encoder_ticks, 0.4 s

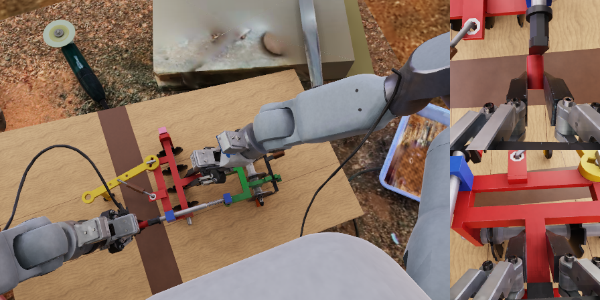R joints 10 50 -95 91 54 3 -16, 373 7 203, 4 71 -70, 100 -5 0, 18. L joints -31 -36 120 -109 -39 4 8, 310 145 206, 9 -49 -87, -99 5 -13, 15. Camera 101 9 1213, 30 -11 -95, -35 -94 0
2157,2622,972,3087,2661,2082,1865,18,1698,1633,3413,803,1602,2097,2141,15

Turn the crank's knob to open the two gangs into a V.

2157,2622,972,3087,2661,2082,1865,0,1700,1616,3398,812,1584,2102,2149,0
